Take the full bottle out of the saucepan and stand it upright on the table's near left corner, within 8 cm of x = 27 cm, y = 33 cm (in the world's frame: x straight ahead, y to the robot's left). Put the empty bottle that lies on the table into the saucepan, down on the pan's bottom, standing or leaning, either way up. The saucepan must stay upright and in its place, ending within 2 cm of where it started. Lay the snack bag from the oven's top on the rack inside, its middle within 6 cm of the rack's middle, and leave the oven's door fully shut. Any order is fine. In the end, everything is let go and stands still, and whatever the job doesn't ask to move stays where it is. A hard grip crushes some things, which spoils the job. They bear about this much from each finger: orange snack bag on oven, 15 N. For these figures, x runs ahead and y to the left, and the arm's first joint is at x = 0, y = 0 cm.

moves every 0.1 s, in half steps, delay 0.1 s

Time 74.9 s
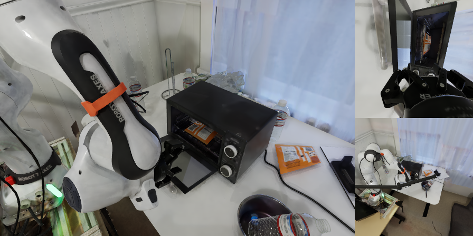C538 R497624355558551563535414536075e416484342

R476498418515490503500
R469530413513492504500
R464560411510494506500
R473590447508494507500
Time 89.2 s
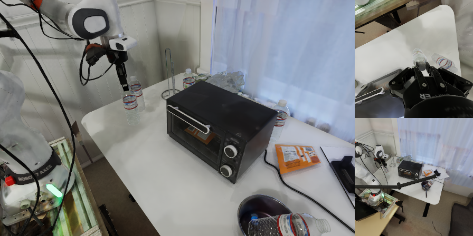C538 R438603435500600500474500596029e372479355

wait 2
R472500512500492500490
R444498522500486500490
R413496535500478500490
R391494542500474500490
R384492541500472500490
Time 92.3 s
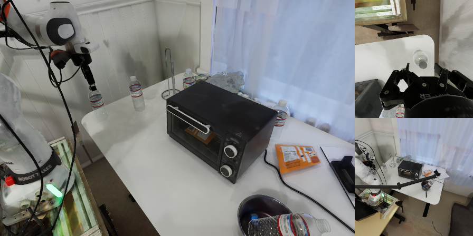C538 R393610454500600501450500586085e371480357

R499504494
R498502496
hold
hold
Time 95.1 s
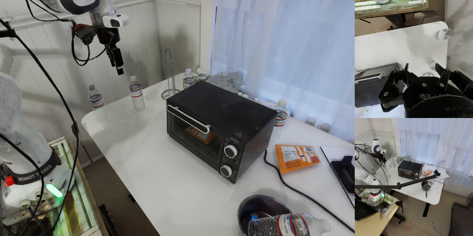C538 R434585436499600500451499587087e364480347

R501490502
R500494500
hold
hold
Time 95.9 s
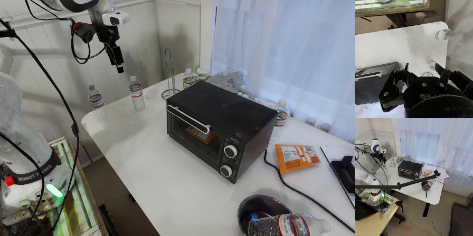C538 R434583436500600500449500586087e364480346

hold
hold
hold
hold
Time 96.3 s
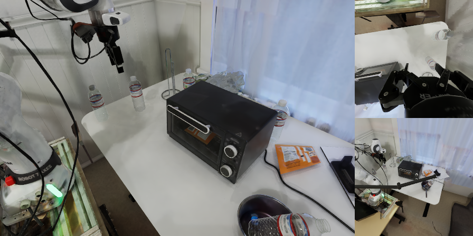C538 R434583436500600500449500586087e364480346

hold
hold
hold
hold
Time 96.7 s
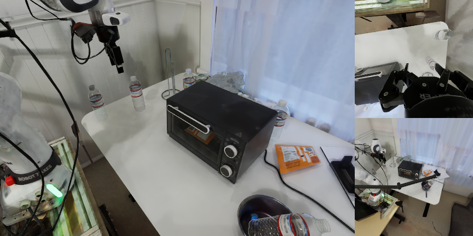C538 R434583436500600500449500586087e364480346

done
